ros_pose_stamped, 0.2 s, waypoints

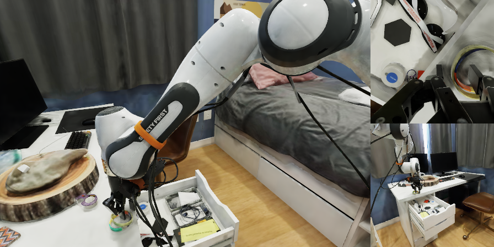R 521 437 16, -1 0 -100, -54 84 0, 39. Camera 1 466 531, 83 -38 -40, -43 -90 -2
pose: {position: {x: 0.5214, y: 0.4369, z: 0.0156}, orientation: {x: 0.282, y: -0.959, z: -0.001, w: 0.005}}
gripper: {position: 0.0387}

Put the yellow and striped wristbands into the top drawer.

pose: {position: {x: 0.5207, y: 0.4365, z: 0.0141}, orientation: {x: 0.279, y: -0.960, z: 0.001, w: 0.002}}
gripper: {position: 0.0353}
